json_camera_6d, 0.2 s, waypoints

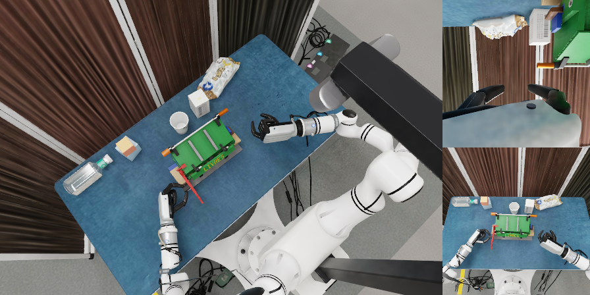R 129 -101 1080, -59 -62 51, -79 58 -21, 33, tips -9 73 130, -9 128 136, -15 88 81, -33 87 76, -52 92 73. L -127 150 1093, 79 -58 21, -62 -74 25, 13, tips -7 80 135, -5 118 142, 6 89 89, 23 90 84, 42 97 82. Camera 1201, 0 -33 -94
{"right": {"position": [0.129, -0.101, 1.080], "rotation": [0.170, 0.526, 0.833, -0.788, 0.581, -0.205], "gripper": 0.033, "thumb": [-0.009, 0.073, 0.130], "index": [-0.009, 0.128, 0.136], "middle": [-0.015, 0.088, 0.081], "ring": [-0.033, 0.087, 0.076], "little": [-0.052, 0.092, 0.073]}, "left": {"position": [-0.127, 0.150, 1.093], "rotation": [-0.010, 0.329, 0.944, -0.618, -0.744, 0.253], "gripper": 0.013, "thumb": [-0.007, 0.080, 0.135], "index": [-0.005, 0.118, 0.142], "middle": [0.006, 0.089, 0.089], "ring": [0.023, 0.090, 0.084], "little": [0.042, 0.097, 0.082]}}

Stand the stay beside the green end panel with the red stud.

{"right": {"position": [0.129, -0.101, 1.080], "rotation": [0.170, 0.526, 0.833, -0.788, 0.580, -0.205], "gripper": 0.033, "thumb": [-0.009, 0.073, 0.129], "index": [-0.009, 0.127, 0.135], "middle": [-0.015, 0.088, 0.081], "ring": [-0.033, 0.087, 0.076], "little": [-0.052, 0.092, 0.073]}, "left": {"position": [-0.124, 0.149, 1.093], "rotation": [-0.008, 0.327, 0.945, -0.622, -0.742, 0.252], "gripper": 0.000, "thumb": [-0.007, 0.080, 0.135], "index": [-0.005, 0.118, 0.142], "middle": [0.006, 0.089, 0.089], "ring": [0.023, 0.090, 0.084], "little": [0.042, 0.097, 0.082]}}
